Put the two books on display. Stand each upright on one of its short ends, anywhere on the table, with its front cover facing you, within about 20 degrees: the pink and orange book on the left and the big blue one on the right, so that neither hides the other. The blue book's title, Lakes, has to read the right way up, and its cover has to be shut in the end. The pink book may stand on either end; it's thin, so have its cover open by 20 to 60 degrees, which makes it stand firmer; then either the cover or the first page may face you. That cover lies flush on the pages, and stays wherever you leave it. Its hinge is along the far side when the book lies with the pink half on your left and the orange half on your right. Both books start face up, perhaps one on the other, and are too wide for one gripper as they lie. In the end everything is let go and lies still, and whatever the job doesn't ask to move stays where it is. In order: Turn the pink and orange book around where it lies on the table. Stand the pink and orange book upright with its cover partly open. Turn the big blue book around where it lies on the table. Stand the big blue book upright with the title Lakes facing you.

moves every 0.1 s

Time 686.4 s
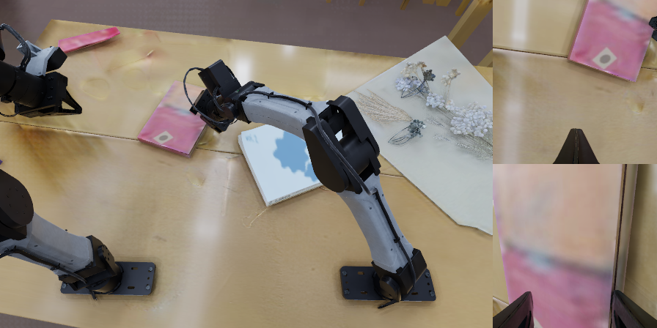C563 R468673379446576537571564472055 L410628350530591530595469498000

R487510502 L496460483509498504500
R487508502 L497467485508499503500
R486506502 L498473487506499503500
R484502503 L500481491505500502500
R482499503 L501485494505500502500
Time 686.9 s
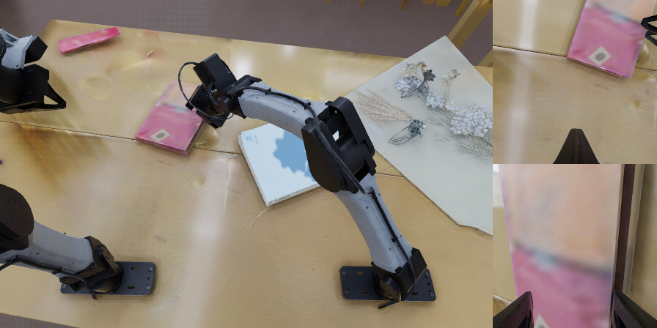C563 R465669381446576538571564473055 L408619346527590535596471499000

R482497502 L502489495504500501500
R483497501 L501489496504500501500
R495504496 L501489497505500502500
R512518489496501496500 L501489498505500502500
R527532495494502494500 L501491499505500502500
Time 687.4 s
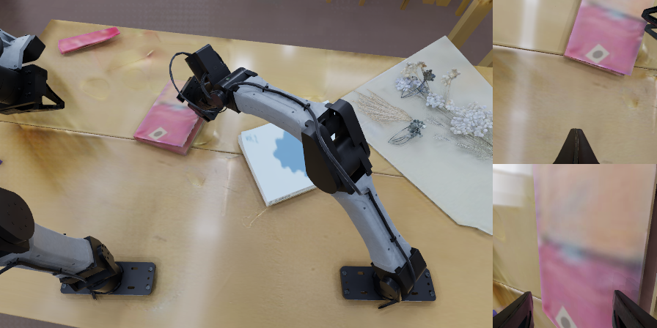C563 R462665380445574538571566474055 L409617345526589536596472499000

R530523504496502496500 L500494500503500501500
R525507515 L499498502
R519499516 L499501503
R513501514 L499501503
R507506510 L499501503
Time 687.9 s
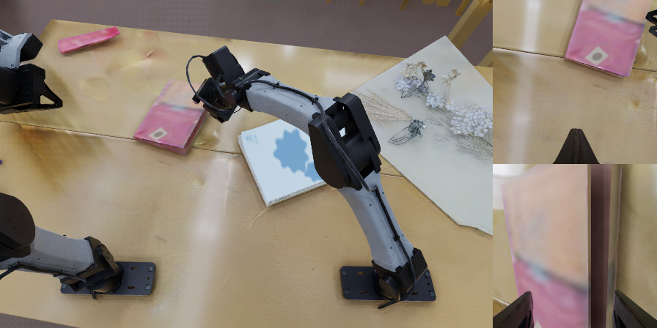C563 R470668385446575538570565471055 L409616344526589538596473498000

R506511508 L500501502
R506513507 L500501502
R505515507
R507518509
R507520511500501497500
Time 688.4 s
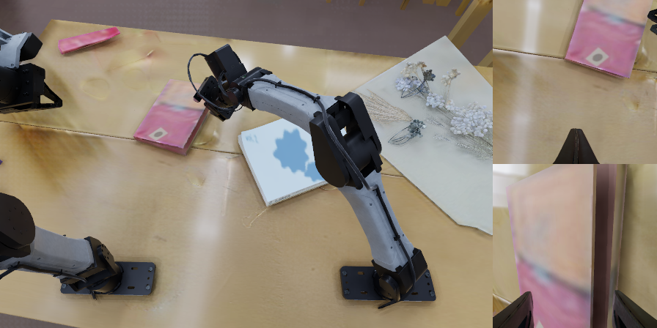C563 R471667386445574538570566473055 L409616345525589538596473498000

R507522511499501497500
R505522509499501497500
R504524506498501496500
R504527503498501496500
R504527502498501496500
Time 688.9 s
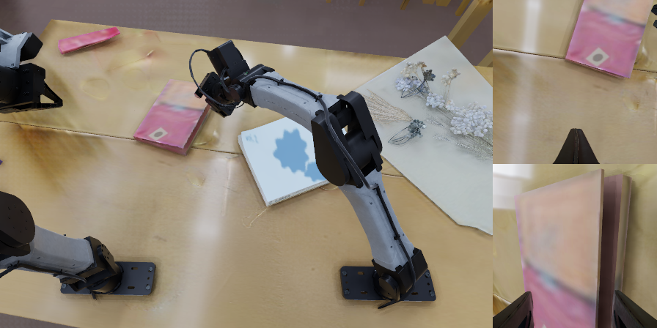C563 R471666388444573539569568474055 L409616345526589538596473498000

R504528502497501495500
R504528501497501495500
R504526501497501496500
R505517499498500497500
R504506500
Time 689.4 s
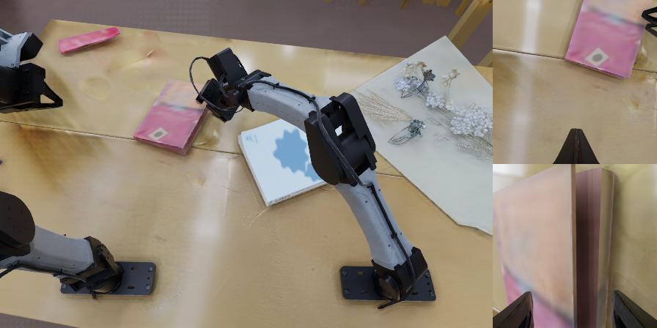C563 R471672388445575537571565473055 L409616345526589538596473498000

R503500500
R503500500
R502501499
hold
R502501499
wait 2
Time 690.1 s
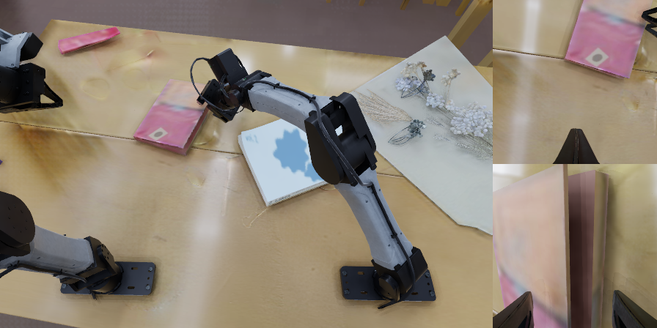C563 R472673388446576537572564473055 L409616345526589538596473498000

R500498500
R500497500
R500497500
R495496504 L500500500500500500525
R490495509 L500500500500500500525
R484494511 L500500500500500500540
R480499511 L500500500500500500525
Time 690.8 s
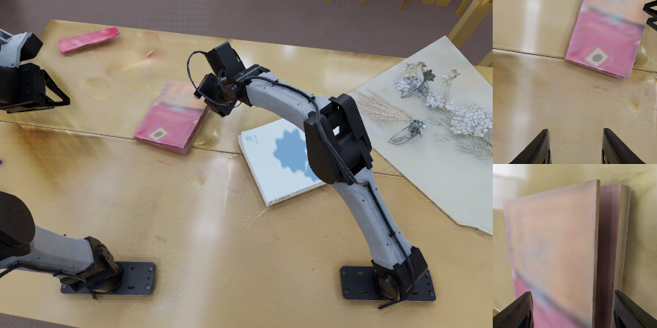C563 R469669391445574539570566474055 L409616345526589538596473498041

R479508506 L500500500500500500539
R479512504497500498500 L500500500500500500527
R482506503498500501488 L500500500500500500539
R484498501499500504488 L500500500500500500525
R486488498500499507483 L500500500500500500514
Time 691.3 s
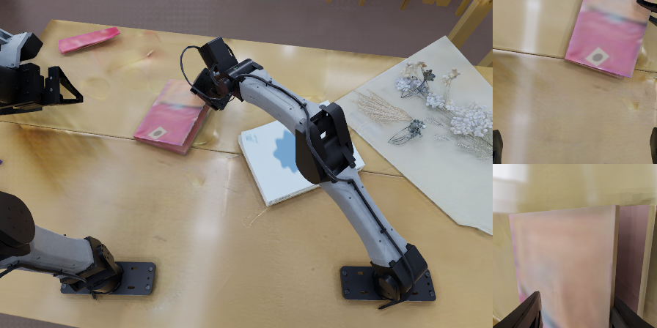C563 R466670396446575540571565473041 L409616345526589538596473498098

R483478499502499511489
R481473500503499512483
R480468500504499513489
R481461501505499513494
R481459502506499513488
